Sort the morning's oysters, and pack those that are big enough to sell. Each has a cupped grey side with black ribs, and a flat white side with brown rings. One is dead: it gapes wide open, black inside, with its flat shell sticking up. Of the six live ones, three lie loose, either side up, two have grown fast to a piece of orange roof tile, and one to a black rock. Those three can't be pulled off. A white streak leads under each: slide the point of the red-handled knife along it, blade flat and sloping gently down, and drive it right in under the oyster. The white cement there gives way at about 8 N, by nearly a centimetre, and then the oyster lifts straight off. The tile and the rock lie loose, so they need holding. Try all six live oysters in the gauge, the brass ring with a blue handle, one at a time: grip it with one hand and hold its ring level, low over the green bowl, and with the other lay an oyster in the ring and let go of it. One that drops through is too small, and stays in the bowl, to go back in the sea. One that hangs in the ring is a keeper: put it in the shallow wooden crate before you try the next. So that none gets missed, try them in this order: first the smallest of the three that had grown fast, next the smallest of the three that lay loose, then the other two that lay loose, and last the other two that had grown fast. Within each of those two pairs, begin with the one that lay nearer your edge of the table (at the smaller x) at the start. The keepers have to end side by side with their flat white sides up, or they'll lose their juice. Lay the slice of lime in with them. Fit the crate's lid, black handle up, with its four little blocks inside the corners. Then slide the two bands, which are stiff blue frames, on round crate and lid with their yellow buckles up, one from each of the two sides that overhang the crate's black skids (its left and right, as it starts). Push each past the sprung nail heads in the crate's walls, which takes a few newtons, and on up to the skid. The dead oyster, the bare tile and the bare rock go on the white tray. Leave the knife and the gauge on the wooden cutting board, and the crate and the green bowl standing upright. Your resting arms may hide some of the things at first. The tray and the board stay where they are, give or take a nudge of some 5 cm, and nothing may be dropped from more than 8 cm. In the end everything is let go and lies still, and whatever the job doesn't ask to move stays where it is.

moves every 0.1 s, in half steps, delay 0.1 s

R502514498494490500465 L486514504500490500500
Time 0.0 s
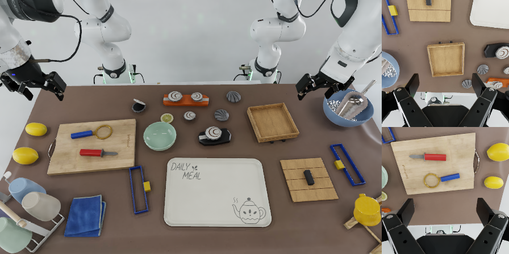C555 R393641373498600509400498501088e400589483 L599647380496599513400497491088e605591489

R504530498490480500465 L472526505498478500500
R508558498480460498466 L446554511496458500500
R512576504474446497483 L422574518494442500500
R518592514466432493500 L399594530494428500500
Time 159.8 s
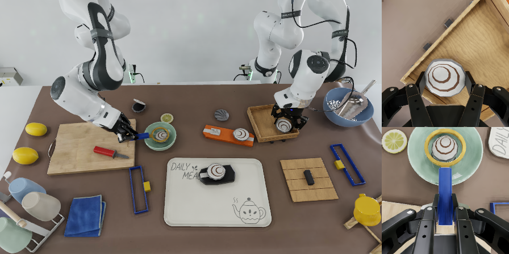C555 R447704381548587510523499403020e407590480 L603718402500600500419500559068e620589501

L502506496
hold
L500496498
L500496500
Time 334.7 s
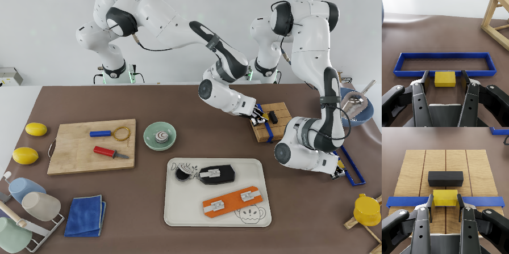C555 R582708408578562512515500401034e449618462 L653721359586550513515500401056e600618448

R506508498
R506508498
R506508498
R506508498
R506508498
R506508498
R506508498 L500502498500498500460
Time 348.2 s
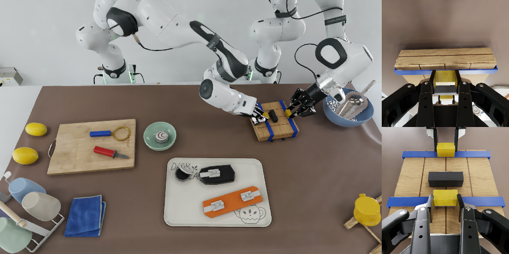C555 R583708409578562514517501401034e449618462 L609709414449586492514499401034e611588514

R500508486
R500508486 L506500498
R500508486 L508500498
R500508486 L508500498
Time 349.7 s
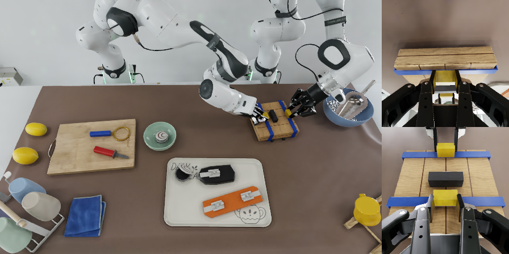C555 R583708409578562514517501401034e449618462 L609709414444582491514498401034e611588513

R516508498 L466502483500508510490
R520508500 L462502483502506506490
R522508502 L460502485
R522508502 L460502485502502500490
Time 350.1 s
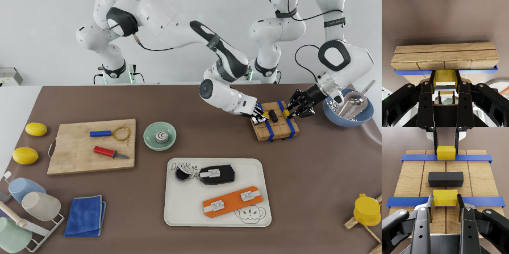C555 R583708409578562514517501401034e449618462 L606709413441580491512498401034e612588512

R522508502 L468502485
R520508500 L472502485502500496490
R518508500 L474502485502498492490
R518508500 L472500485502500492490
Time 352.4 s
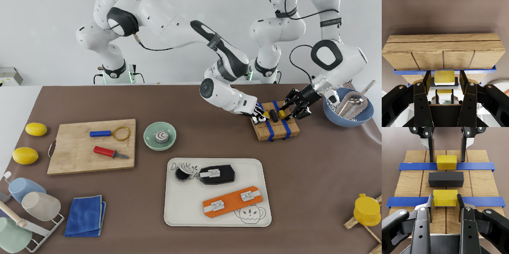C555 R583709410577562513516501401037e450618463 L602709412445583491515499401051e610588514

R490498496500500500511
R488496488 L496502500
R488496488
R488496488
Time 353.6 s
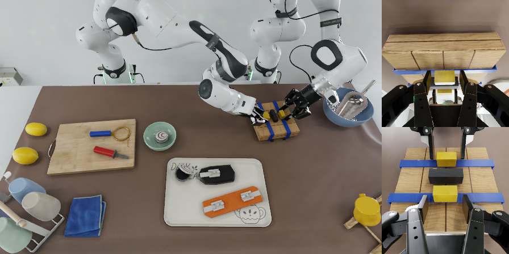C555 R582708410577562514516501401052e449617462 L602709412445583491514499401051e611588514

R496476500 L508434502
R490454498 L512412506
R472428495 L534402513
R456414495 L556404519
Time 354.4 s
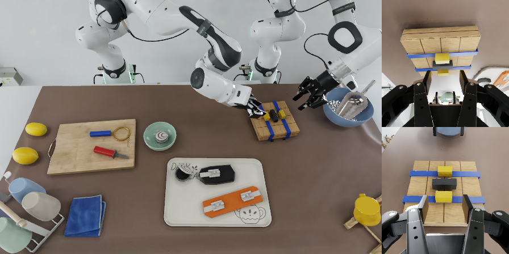C555 R574693407579560513517499401052e441608467 L612691413445583490513496401051e611589523

R416468496 L536464517506498500500
R428470498 L530470515506498500500
R446476501 L522474514506498500500
R458478501 L518478514506498500500
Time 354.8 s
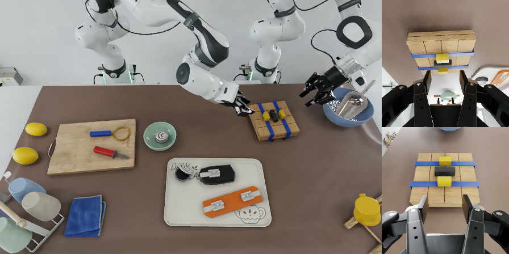C555 R562688406577562513516500401052e434601470 L617687413445583490513496401051e611589524

R466480499 L514482514506500500500
R472482499 L512484514506500500500
R476482497 L512486514
R480484498 L510486514
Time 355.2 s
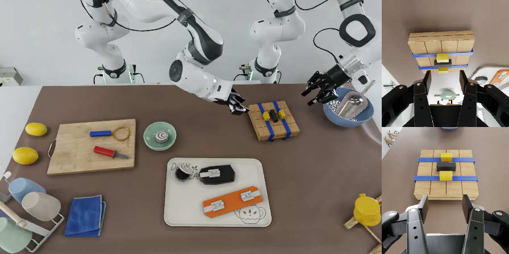C555 R556686406577563513516500401052e430599473 L618686414445583490513496401051e611589524

R484484498 L510488514
R486484498 L510488514
R486484498 L508490514
R488484496 L508490514
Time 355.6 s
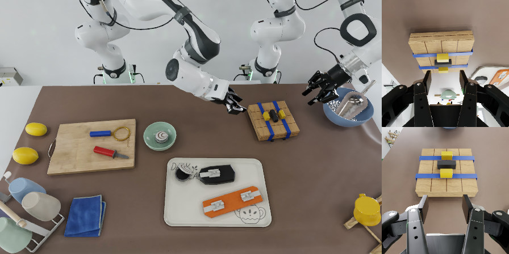C555 R554685405577563513516500401052e429597474 L618686414445583490513497401051e611589524

R492486496 L506490514
R496488498 L506490512
R498490498 L506490510
R500492498 L504494506
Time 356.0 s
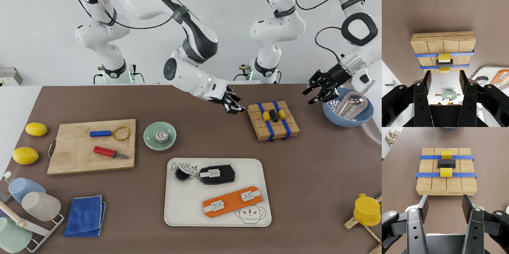C555 R552684405577562513516501401052e428597474 L619685415444583491513498401051e611589524

R500492498 L500496502
R502494498 L496498500
R504496500 L496500500
R504498502
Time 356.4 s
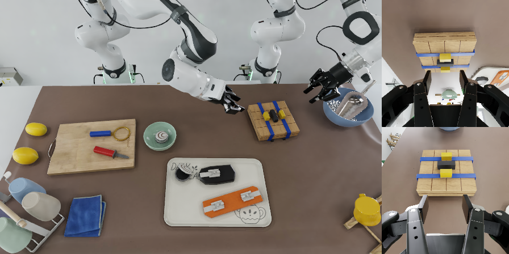C555 R552683405578561513516501401052e427597475 L619684415445583492513499401051e611589524

R504500502
hold
hold
hold
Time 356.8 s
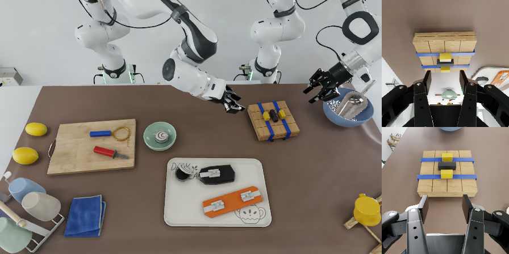C555 R552683405578561514516501401052e428597475 L619684415445583492513499401051e611589524

hold
hold
hold
hold
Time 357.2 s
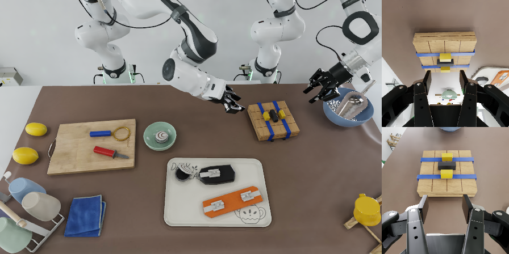C555 R552683405578561513516501401052e428597475 L619684415445583492513499401051e611589524

hold
hold
hold
hold
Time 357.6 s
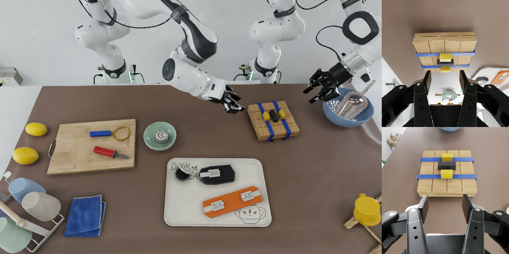C555 R552683405578561513516501401052e428597475 L619684415445583492513499401051e611589524

hold
hold
hold
hold
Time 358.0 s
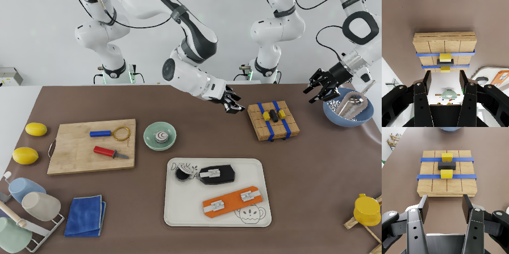C555 R552683405578561513516501401052e428597475 L619684415445583492513499401051e611589524

done
